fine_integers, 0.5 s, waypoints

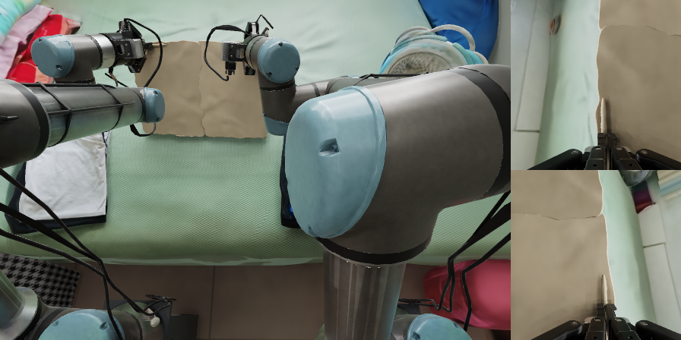R 721 41 244, 79 26 -55, 59 -10 80, 5. L 738 324 237, 78 -26 -58, -60 -3 -80, 5. Camera 60 -10 802, 44 3 -90, 1 -100 -3
72079,4053,24405,16945,17565,11594,453,73847,32399,23702,-16412,18153,-11001,469

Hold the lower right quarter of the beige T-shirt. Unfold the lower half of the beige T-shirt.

68074,4504,26405,15486,16756,12351,0,70341,32856,25702,-15175,17141,-12041,7
